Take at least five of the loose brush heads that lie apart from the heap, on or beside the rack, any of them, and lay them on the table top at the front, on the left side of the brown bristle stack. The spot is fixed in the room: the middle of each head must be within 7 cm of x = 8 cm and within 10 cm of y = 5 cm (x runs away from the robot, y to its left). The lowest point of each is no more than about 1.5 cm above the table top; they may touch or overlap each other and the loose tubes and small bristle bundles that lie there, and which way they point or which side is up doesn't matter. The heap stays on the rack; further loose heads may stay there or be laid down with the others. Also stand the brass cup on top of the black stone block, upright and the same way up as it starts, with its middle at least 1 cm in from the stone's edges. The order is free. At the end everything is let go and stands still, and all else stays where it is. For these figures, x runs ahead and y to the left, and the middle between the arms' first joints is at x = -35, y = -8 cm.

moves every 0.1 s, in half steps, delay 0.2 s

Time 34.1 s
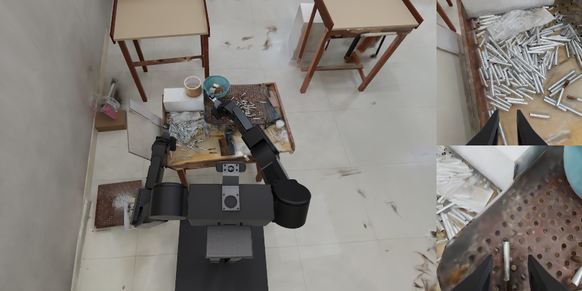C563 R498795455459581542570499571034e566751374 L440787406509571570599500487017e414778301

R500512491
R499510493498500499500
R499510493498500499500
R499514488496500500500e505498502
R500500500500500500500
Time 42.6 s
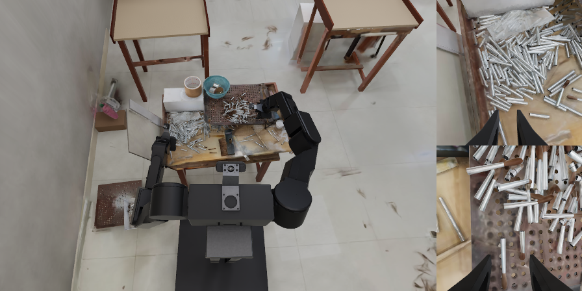C563 R559790448463591517497480598037e603725376 L440787406509571570599500487017e414778301

R498512495
R498512495
R498512495
R496510494
R498508495
R496504498
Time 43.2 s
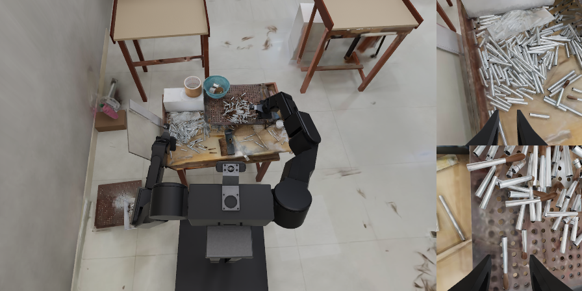C563 R560791447463592517497480598037e603725376 L440787406509571570599500487017e414778301

hold
hold
hold
R497506501502504501490
R497512503502508505490
R487512499500506509494
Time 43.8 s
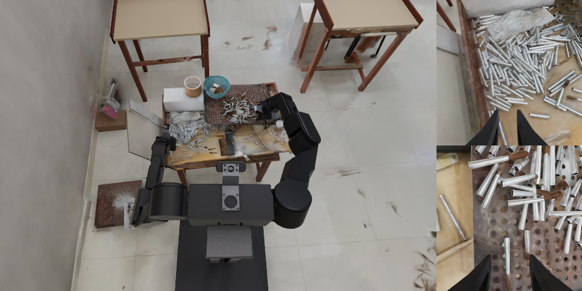C563 R560792447465592517497480598035e603726376 L440787406509571570599500487017e414778301

R488508497499502506500
R491504496
R494506495
R491510491497500503500
R490512489
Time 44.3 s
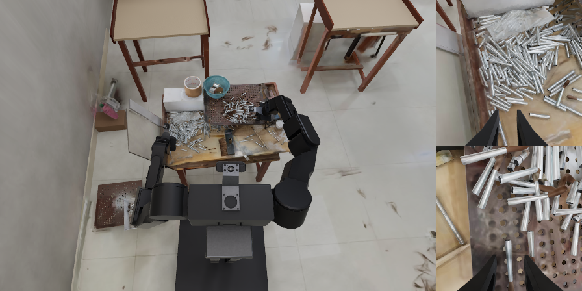C563 R560796447464591519501480598027e603728375 L440787406509571570599500487017e414778301

R500500500500500500500
R500500500
R496498500
R496498500
R497504497
R498508495
R496510494497500501489
R493512492497500501489
R496510494497500501486
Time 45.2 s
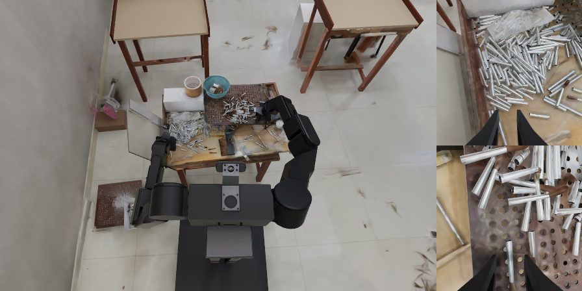C563 R560796447463591519501481598025e603728375 L440787406509571570599500487017e414778301

R500510496499500502493
R500510496500500500489
R500508496498500499494
R496508494
R497506497
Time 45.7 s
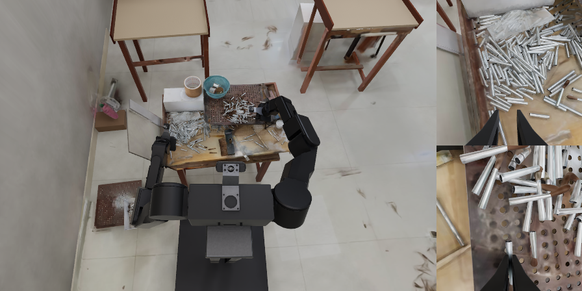C563 R560796447463591519502481598004e603729374 L440787406509571570599500487017e414778301

R503508497
R504504500
R504500502501500498497
R500480500
R497460497500502500497
R450436484498506505497
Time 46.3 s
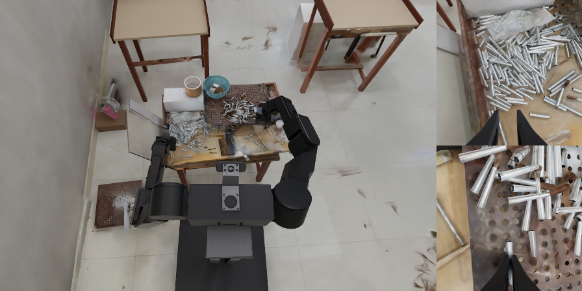C563 R560796447464591519502481598004e603729374 L440787406509571570599500487017e414778301

R416420473499510508497
R385450459500510511497
R370480448500508511497
R356490440497506512497e465558489
R343484439499504513497
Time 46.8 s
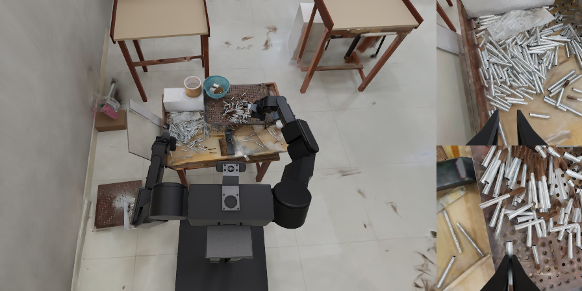C563 R549786441467592519516486598004e604737371 L440787406509571570599500487017e414778301

R351480440500504509497
R352482438497506512497
R354488435496506514497
R357484438498506514497
R365498440500508511497e430532499
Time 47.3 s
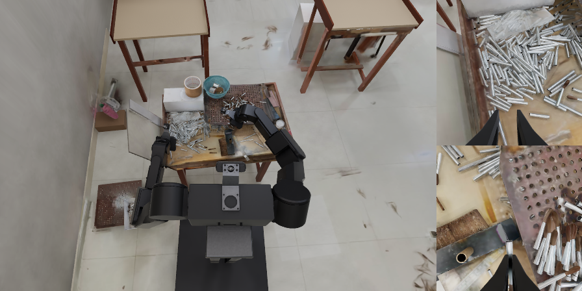C563 R518787429464592519529492595004e592750368 L440787406509571570599500487017e414778301

R367512440498510510497e426528498
R388550446497506507497
R400578449495508511497
R441590465493510506497
R474590480492510503497
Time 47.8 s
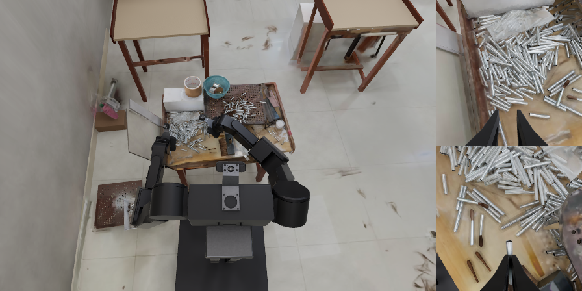C563 R489792418459589522541496591004e576759366 L440787406509571570599500487017e414778301

R493564497497508503497
R495544498
R491528496
R489518495
R489508495
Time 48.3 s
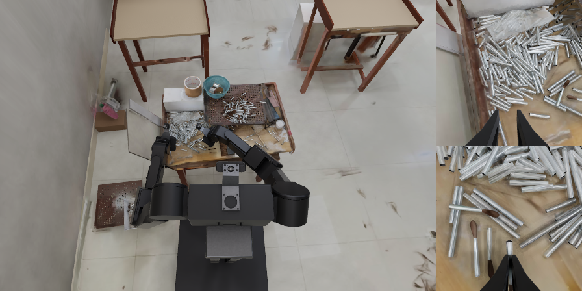C563 R485809415458588522547500588004e571765361 L440787406509571570599500487017e414778301

R490502493
R489498495
R491496496
R491496496
R491496496
R489496495
R489496495
R491498496
R493498497
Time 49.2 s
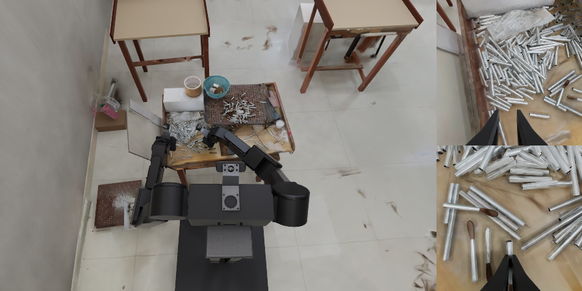C563 R485811415458588522547500588004e570766361 L440787406509571570599500487017e414778301

R493498497
R493498497
R493498497
R495498498
hold
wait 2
